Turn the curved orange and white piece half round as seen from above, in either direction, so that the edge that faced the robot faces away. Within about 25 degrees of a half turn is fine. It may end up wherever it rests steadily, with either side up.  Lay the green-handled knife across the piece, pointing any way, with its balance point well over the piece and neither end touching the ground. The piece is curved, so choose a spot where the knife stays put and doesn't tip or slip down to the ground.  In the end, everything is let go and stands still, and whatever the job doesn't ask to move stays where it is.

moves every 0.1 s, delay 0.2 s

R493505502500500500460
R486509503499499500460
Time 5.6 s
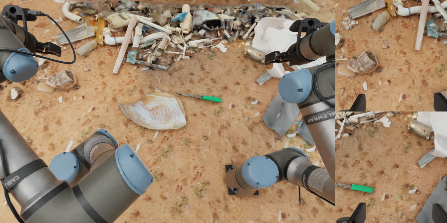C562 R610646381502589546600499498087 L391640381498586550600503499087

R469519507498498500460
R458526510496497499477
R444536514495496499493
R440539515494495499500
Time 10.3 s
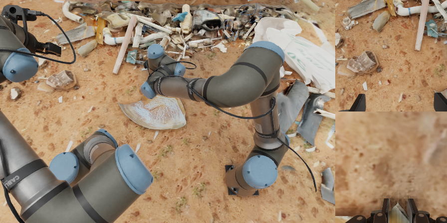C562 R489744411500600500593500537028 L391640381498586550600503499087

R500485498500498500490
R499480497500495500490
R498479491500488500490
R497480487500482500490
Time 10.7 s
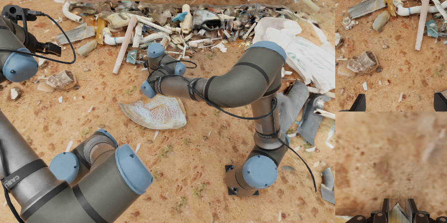C562 R490740410501600500592500539028 L391640381498586550600503499087

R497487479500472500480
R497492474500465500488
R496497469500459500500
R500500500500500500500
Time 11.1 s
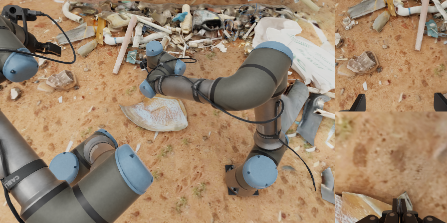C562 R488735403501600500575500566000 L391640381498586550600503499087

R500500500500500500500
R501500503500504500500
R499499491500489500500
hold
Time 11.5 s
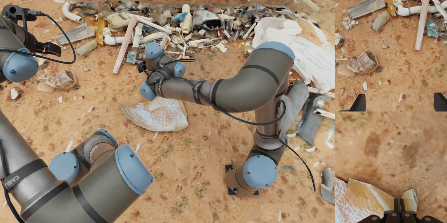C562 R488735401501600499565500576000 L391640381498586550600503499087

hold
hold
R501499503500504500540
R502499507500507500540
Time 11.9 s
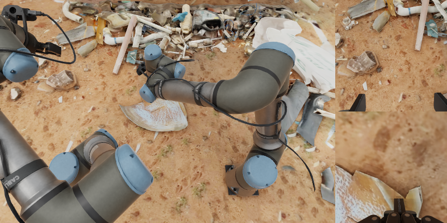C562 R488735401501600499566500575001 L391640381498586550600503499087

R503499511500516500540
R504500513500522500531
R505500514500527500518
R505500515500526500505
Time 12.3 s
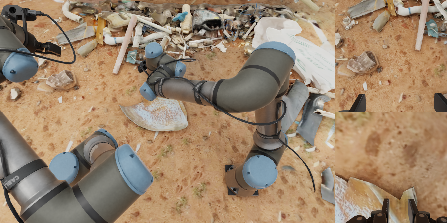C562 R489734404500600500578500563041 L391640381498586550600503499087

R504501512500520500500
R503501510500514500500
R502501505500507500500
R501501502
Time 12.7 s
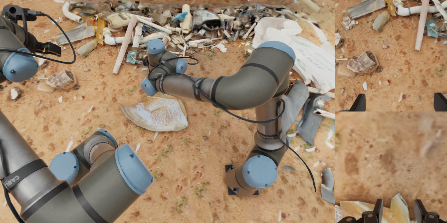C562 R490734409500600500592500540046 L391640381498586550600503499087

hold
hold
hold
R500509499500499499494
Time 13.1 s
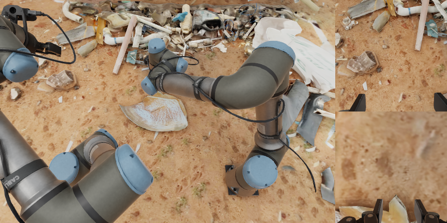C562 R490734410500600500593500537046 L391640381498586550600503499087

R500516499500499499494
R501522498500499499494
R502522497
R502517495
R502513495
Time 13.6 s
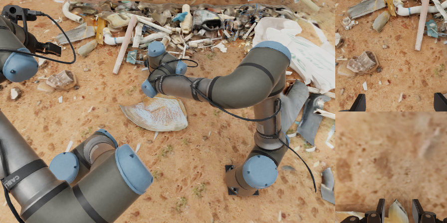C562 R491741409501600500593499538040 L391640381498586550600503499087

R502507496500500500460
R501504498500500500460
R500501499499500500461
R500500500499500500472
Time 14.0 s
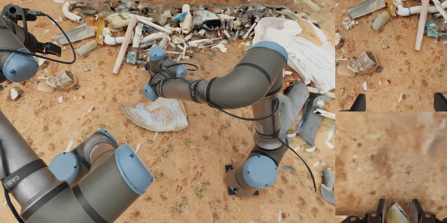C562 R491744408501600500593499538029 L391640381498586550600503499087

R500500500500500500472
R500501500500500500472
hold
hold
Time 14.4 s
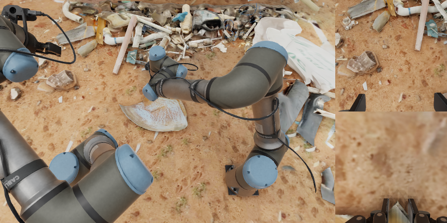C562 R491744408501600500593500538029 L391640381498586550600503499087

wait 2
R500497500
R500495500
R500493500
R499491501
R499493501
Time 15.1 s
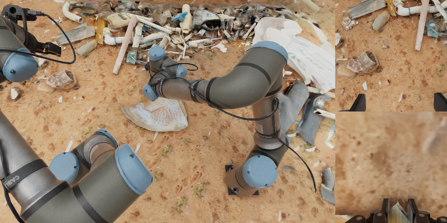C562 R491743408501600499593499538029 L391640381498586550600503499087

R499495501
R500497500
R500497500
hold
